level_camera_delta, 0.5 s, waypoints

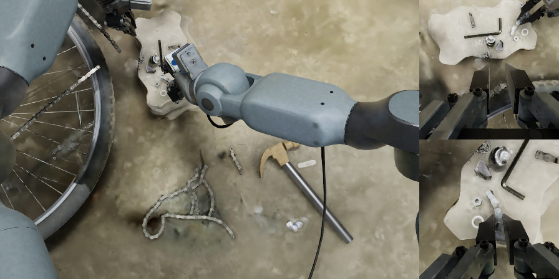R -87 1148 410, -37 86 35, 78 8 62, 10. L -158 996 473, 20 98 -4, 3 -5 -100, 16. Camera 1264, 0 97 23, 100 0 0

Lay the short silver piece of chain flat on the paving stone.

R498510509501500499490 L500500500500500500499
